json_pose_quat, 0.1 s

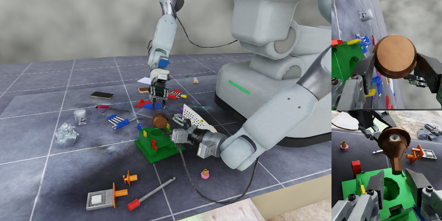R 430 8 174, 26 85 -45, 95 -14 29, 31. L 443 106 169, 54 -84 -3, -21 -17 96, 54. Camera 642 747 584, -28 -83 -48, -95 31 0
{"right": {"position": [0.430, 0.008, 0.174], "rotation": [0.237, -0.592, -0.613, -0.467], "gripper": 0.031}, "left": {"position": [0.443, 0.106, 0.169], "rotation": [0.635, 0.711, 0.103, 0.284], "gripper": 0.054}}

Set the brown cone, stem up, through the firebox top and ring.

{"right": {"position": [0.433, 0.010, 0.170], "rotation": [0.236, -0.592, -0.613, -0.466], "gripper": 0.032}, "left": {"gripper": 0.013}}
